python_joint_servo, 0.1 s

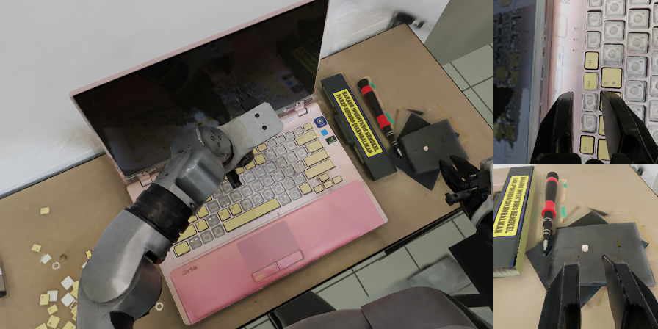R joints 47 -35 -33 -3 53 -2 24, 128 -406 53, 89 -22 -40, -24 -97 -1, 16. L joints -88 -1 -68 41 -30 46 -38, 313 -143 47, 14 -49 -86, -98 3 -18, 19. Camera 70 -1 671, 33 -20 -92, -51 -86 0
right.servo_j([0.816, -0.612, -0.568, -0.048, 0.933, -0.029, 0.422])
right.gripper.move(0.016)
left.servo_j([-1.543, -0.009, -1.195, 0.716, -0.524, 0.803, -0.666])
left.gripper.move(0.019)

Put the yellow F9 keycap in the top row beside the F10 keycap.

left.servo_j([-1.446, 0.217, -1.064, 0.288, -0.623, 1.052, -0.497])
